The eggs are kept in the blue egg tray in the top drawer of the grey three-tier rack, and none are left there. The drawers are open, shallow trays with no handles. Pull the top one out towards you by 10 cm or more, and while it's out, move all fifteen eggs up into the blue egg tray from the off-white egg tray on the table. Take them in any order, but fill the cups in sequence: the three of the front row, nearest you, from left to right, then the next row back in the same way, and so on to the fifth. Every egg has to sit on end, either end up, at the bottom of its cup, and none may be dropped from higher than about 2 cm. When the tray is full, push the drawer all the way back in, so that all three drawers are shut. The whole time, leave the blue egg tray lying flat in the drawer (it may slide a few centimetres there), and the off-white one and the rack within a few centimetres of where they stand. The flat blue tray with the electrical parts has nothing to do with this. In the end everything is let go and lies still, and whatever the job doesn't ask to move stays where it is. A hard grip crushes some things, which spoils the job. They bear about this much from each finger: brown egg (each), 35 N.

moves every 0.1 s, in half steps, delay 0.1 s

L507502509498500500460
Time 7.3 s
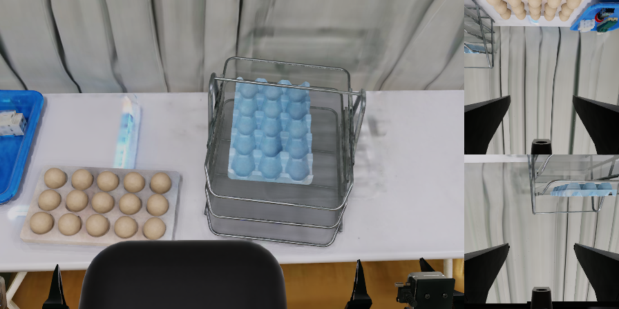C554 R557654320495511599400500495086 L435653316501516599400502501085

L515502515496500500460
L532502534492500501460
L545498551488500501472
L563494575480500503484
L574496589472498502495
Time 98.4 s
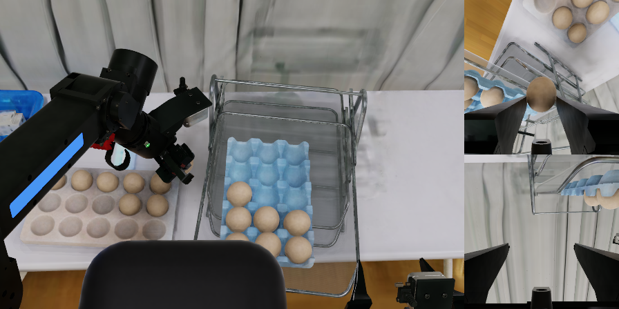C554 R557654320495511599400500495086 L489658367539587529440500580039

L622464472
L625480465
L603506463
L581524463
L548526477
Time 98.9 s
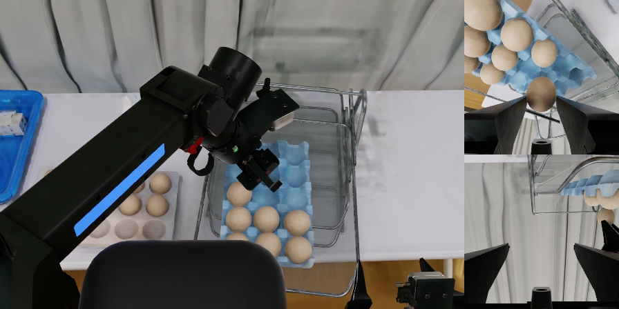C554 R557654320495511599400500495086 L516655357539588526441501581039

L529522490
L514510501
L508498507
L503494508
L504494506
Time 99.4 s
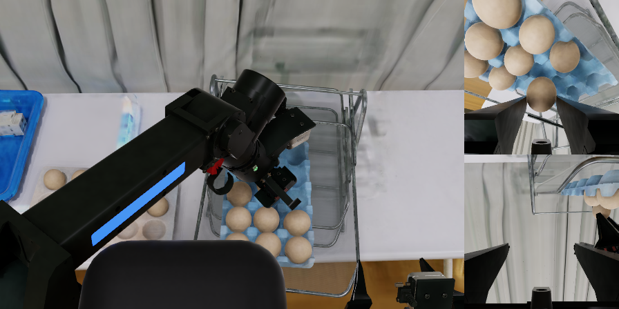C554 R557654320495511599400500495086 L519659355538589527440501580039

L504494506
L502496504
L502496502
hold
hold
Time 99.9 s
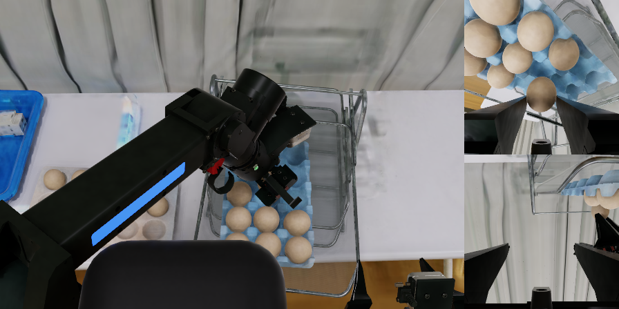C554 R557654320495511599400500495086 L519659356538588528440501580039

hold
L500514500
L498530498
L498542500
L500542502
L502528504
L502518502
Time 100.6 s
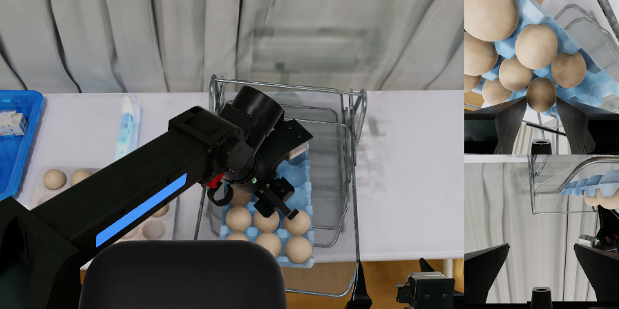C554 R557654320495511599400500495086 L519667355538588528440501580039

L500510502
L500506500
hold
hold
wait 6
L500502500500502500514
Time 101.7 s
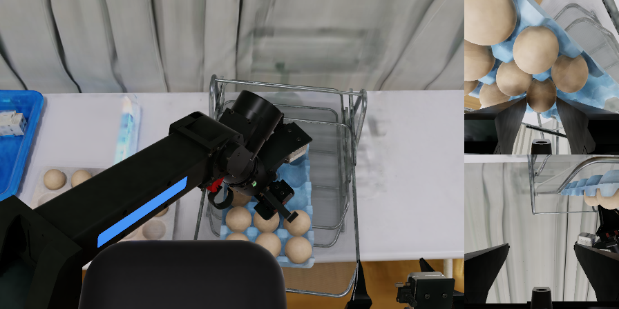C554 R557654320495511599400500495086 L519668356538588529439501580039

L500502500500502500506
hold
hold
hold
hold
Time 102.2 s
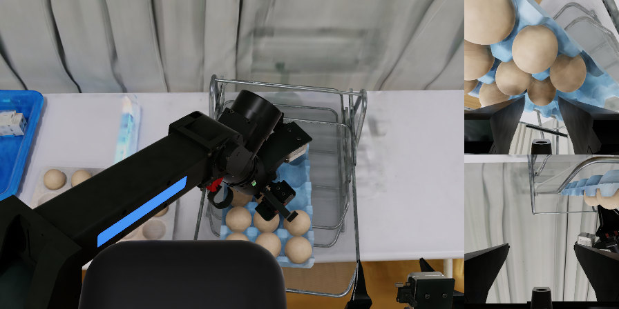C554 R557654320495511599400500495086 L519668356539588528440501580045

hold
L500490500
L502478502
L492452505
L479432509
L429454515500500498500
L386480520502500496500
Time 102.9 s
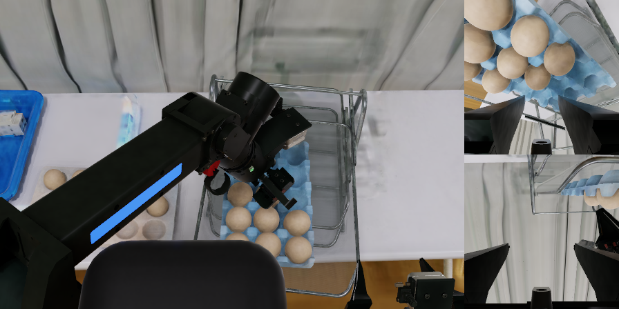C554 R557654320495511599400500495086 L515659357539588528440501580045

L368514529504500494500
L376530531509504493500
L390546528509506493500
L396554531509506493500
L404566531511506491500
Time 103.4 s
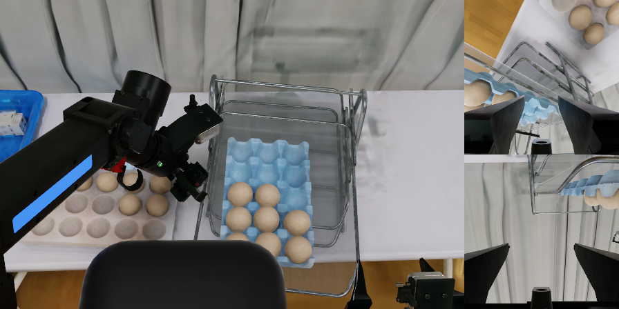C554 R557654320495511599400500495086 L483669364542586529439503579045

L408576530511506491500
L416588528509504493500
L420590527509504493500
L434576524508506495500
L444562520506504496500
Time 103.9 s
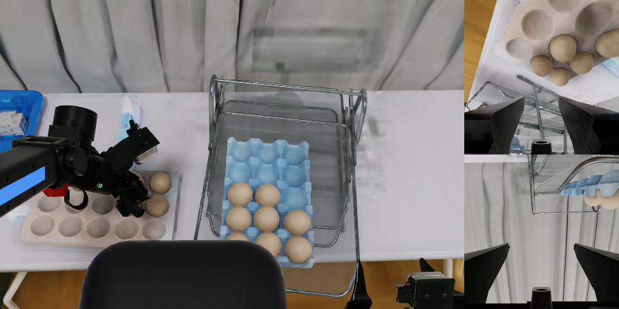C554 R557654320495511599400500495086 L460691370547582533440503580045

L467538514504504496500
L481524509502504496500
L496508506
L502498506
L504492504
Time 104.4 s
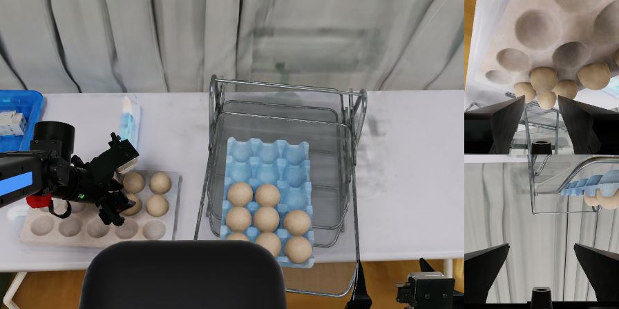C554 R557654320495511599400500495086 L455698371549581533441503581045

L504494504
L504494502
L504494502
L502496500
hold
hold
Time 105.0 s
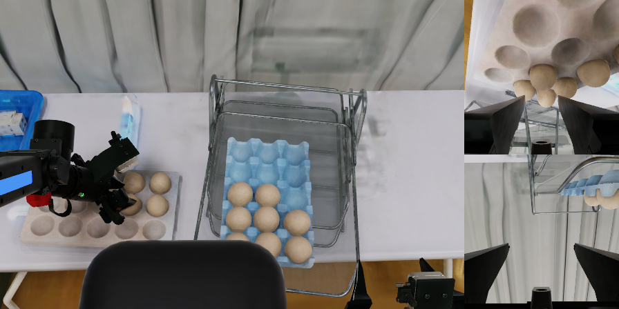C554 R557654320495511599400500495086 L455697372549580533441502581045

hold
L502512500500500500509
L502526500500500500509
L502536500500500500505
L502542496
L502532496
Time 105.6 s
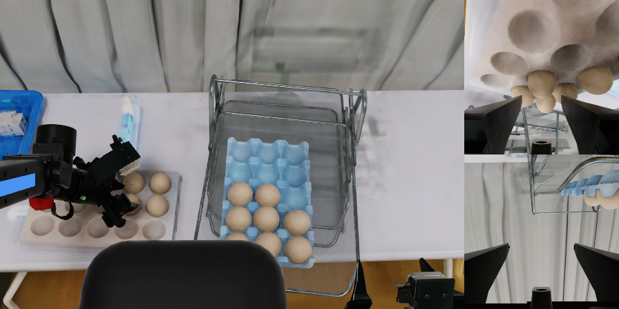C554 R557654320495511599400500495086 L456702372549580533442502581053

L502522498
L502512498
L500508498
L500506496
L500506496
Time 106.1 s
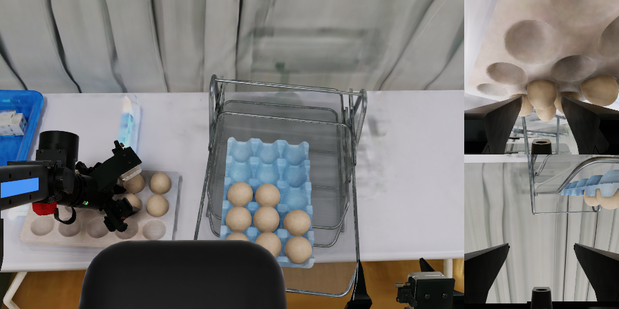C554 R557654320495511599400500495086 L456704372549580534442502581053

L500506496
L500506496
L500506498
L502504498
hold
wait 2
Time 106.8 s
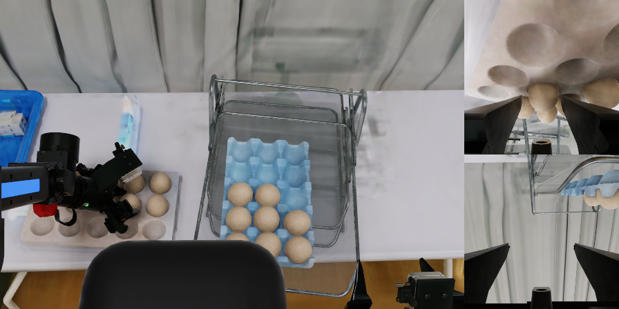C554 R557654320495511599400500495086 L456705372549580533442502581053

hold
L500500500500500500494
L500500500500500500494
L500500500500500500488
L500500500500500500488
L500500500500500500488
L498500500500500500488
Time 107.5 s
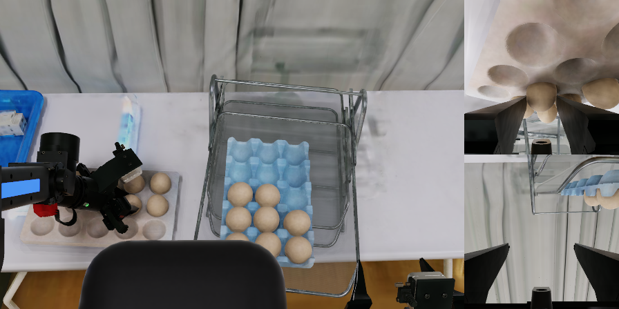C554 R557654320495511599400500495086 L456705372550580533442502581039

L498500500500500500494
L500500500500500500494
L500488502500500500494
L500474504500500500504
L504440504
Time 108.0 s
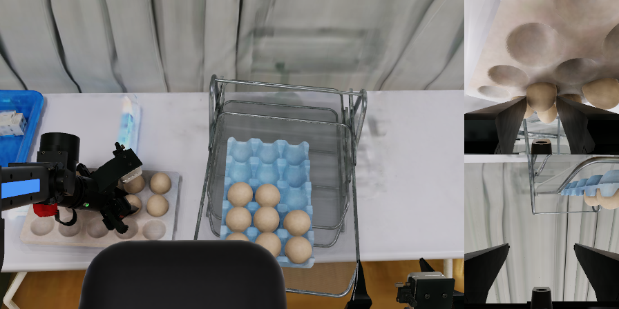C554 R557654320495511599400500495086 L456704371550581532442503581038

L506410504
L534386498504508500500
L559378488502512502500
L584382478500516502500
L594390472498516500500
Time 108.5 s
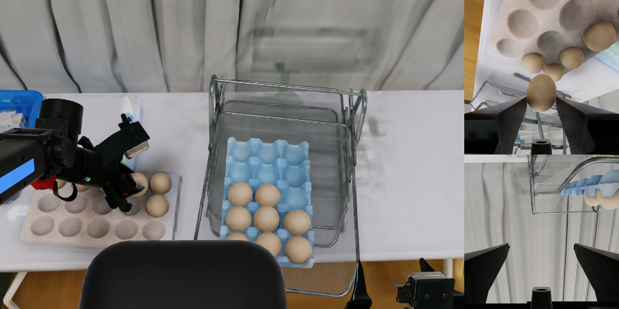C554 R557654320495511599400500495086 L466679370552580531448501586038

L598400473498518500500
L598402477498518502500
L606408475498518502500
L612418474498518502500
L618442470498518502500
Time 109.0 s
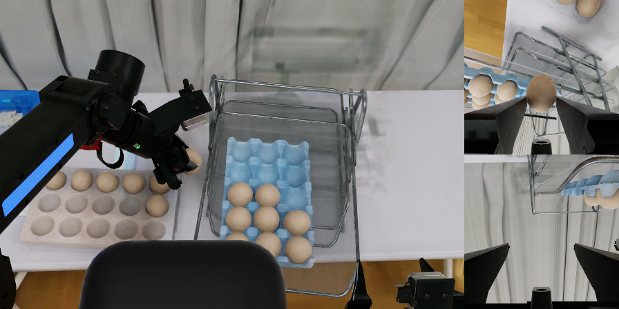C554 R557654320495511599400500495086 L493656365557580522464501593038

L622458468498518502500
L626482469498516502500
L628500469498514502500
L606524473498510504500
L584536478500506502500
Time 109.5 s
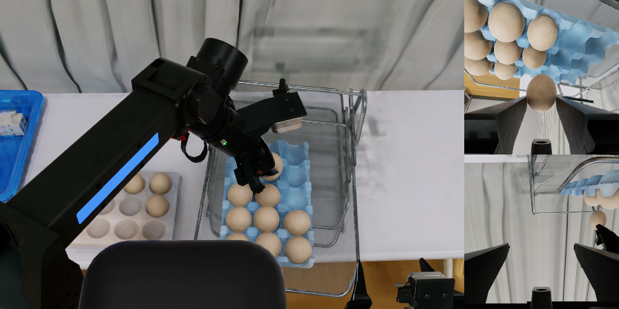C554 R557654320495511599400500495086 L524653357559580511479502598038

L549532489
L530520500504500500500
L514508507
L503502508
L501494508
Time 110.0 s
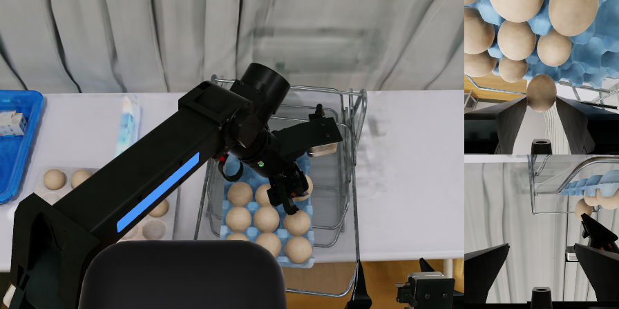C554 R557654320495511599400500495086 L531660354558581509481503598038

L502492506
L502492506
L502492506
L502492506
L500496504
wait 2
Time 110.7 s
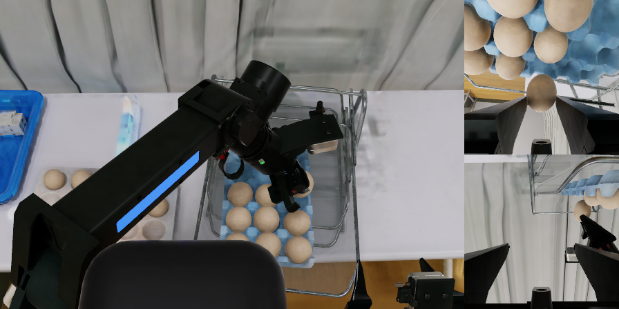C554 R557654320495511599400500495086 L531659355558581511480501598038

hold
L498516500
L498532500
L500538500
L502534502
L502522502
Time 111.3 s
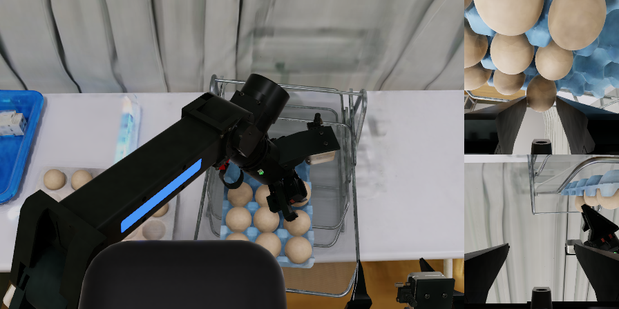C554 R557654320495511599400500495086 L531666355557581510480502598038

L500514502
hold
hold
L500494500
L500494500
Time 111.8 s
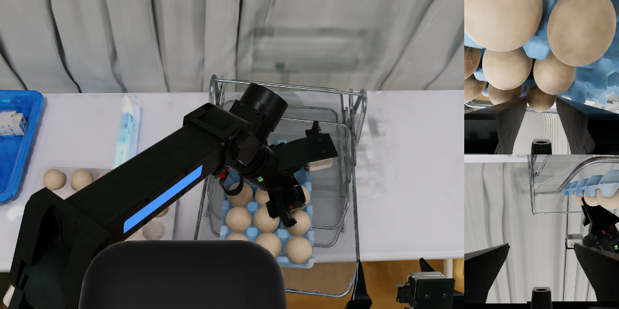C554 R557654320495511599400500495086 L531669355558581511480501598038

hold
hold
hold
hold
L500500498498500500514
L500500498498500500507
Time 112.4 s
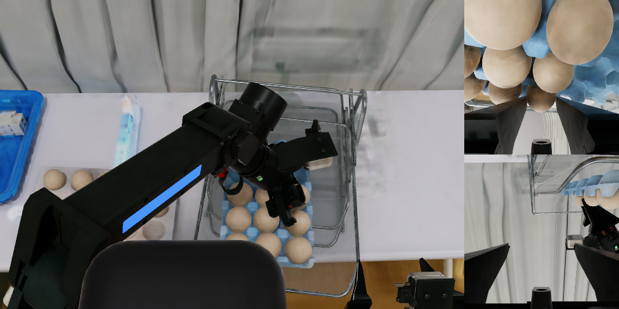C554 R557654320495511599400500495086 L531668355558581511480501598042

hold
hold
hold
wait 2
L502490502
L504478502
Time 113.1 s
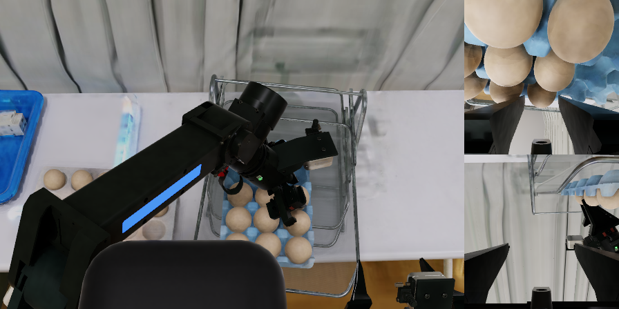C554 R557654320495511599400500495086 L531667355558581510480502598045

L488456505500496500500
L472446506498494502500
L421464515496486506500
L380484524496478506500
L358514528495470508500
